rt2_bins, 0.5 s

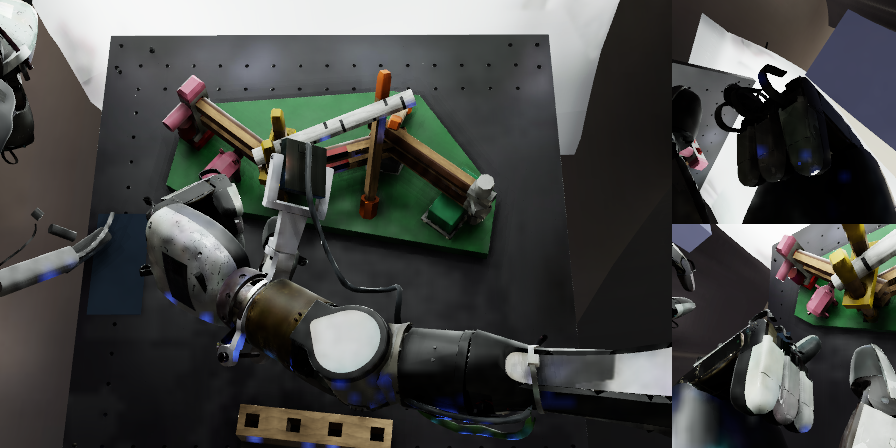R 465 68 97, 32 -8 -94, -31 -95 -3, 30, tips 40 99 67, 43 43 72, 23 74 2, 36 73 -13, 47 71 -29. L 565 283 147, -1 -15 -99, 96 26 -5, 19, tips 35 -94 75, 32 -47 77, 25 -73 17, 41 -70 5, 56 -67 -8. Camera 153 -24 854, 38 1 -93, -4 -100 -3

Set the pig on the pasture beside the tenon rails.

0 100 77 136 132 139 143 159 128 128 128 128 128 128 128 128 128 128 128 128 128 128 128 128 128 128 128 128 128 188 128 128 128 128 128 128 128 128 128 128 128 128 128 128 128
